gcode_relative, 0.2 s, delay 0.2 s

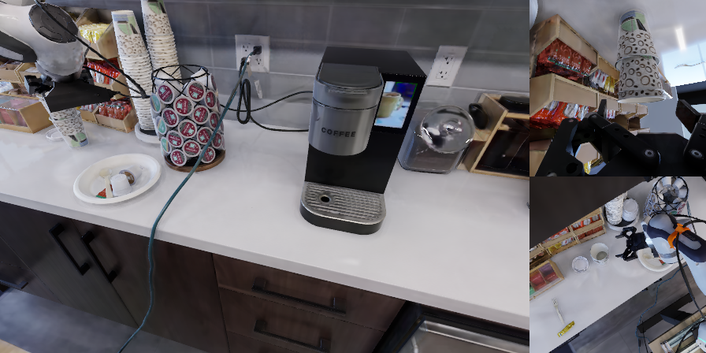R 606 211 206, 38 72 -57, -86 50 6, 88. Camera 63 -569 466, 77 23 -60, 30 -95 1

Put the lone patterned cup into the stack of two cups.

G91 G1 X0.1 Y0.7 Z-1.8 A0.2 B0.0 C0.0 S87.8
